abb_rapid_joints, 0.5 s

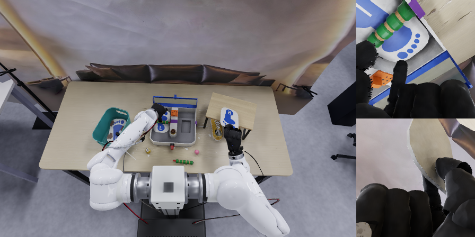R joints -130 -48 92 -108 -80 32 -55, 376 -328 253, 92 10 -38, -39 12 -91, 4, tips -33 -142 189, -14 -144 184, -42 -128 96, -29 -131 86, -8 -124 84. L joints 59 -65 -44 -86 70 -1 -33, 529 70 99, -9 -19 -98, 99 -16 -6, 34, tips -19 131 201, -12 169 187, -28 134 93, -16 135 89, 2 128 78. Camera -147 -24 1279, 49 -2 -87, -2 -100 1
T_ROB_R: MoveAbsJ [-130.1,-48.2,91.9,-107.7,-80.3,32.5,-55.1], vmax, fine, tool0;
T_ROB_R: g_MoveTo 3.6;
T_ROB_R: Set_thumb [-33.4,-142.3,189.0];
T_ROB_R: Set_index [-13.8,-144.0,184.0];
T_ROB_R: Set_middle [-42.1,-127.9,96.2];
T_ROB_R: Set_ring [-28.7,-131.1,86.1];
T_ROB_R: Set_little [-8.0,-123.9,83.5];
T_ROB_L: MoveAbsJ [59.2,-64.7,-43.6,-86.0,69.6,-0.7,-33.5], vmax, fine, tool0;
T_ROB_L: g_MoveTo 33.7;
T_ROB_L: Set_thumb [-19.3,131.0,201.3];
T_ROB_L: Set_index [-12.2,168.9,187.3];
T_ROB_L: Set_middle [-28.3,133.9,93.0];
T_ROB_L: Set_ring [-16.0,135.4,89.3];
T_ROB_L: Set_little [2.2,127.9,77.9];

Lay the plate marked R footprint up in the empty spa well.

T_ROB_R: MoveAbsJ [-125.5,-52.9,85.4,-106.0,-70.2,19.3,-66.2], vmax, fine, tool0;
T_ROB_R: g_MoveTo 0.0;
T_ROB_R: Set_thumb [-33.6,-141.6,189.6];
T_ROB_R: Set_index [-14.2,-144.8,184.7];
T_ROB_R: Set_little [-8.1,-124.0,83.5];
T_ROB_L: MoveAbsJ [55.1,-62.8,-53.6,-77.1,48.3,-19.5,-29.2], vmax, fine, tool0;
T_ROB_L: g_MoveTo 36.3;
T_ROB_L: Set_thumb [-19.1,131.1,201.2];
